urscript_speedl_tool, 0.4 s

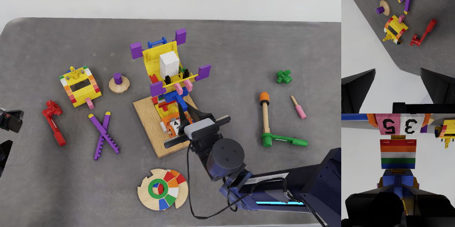R 43 536 337, -42 1 91, -91 0 -42, 13. L -310 473 237, 1 59 81, -49 71 -51, 75. Camera 700, 2 86 51, 100 -2 0

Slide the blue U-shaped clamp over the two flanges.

speedl(in_tool([0.000, 0.001, 0.012, 0.00, 0.00, 0.00]), a=5) # right
rq_move(255) # right
speedl(in_tool([0.000, 0.000, 0.000, 0.00, 0.00, 0.00]), a=5) # left
rq_move(32) # left
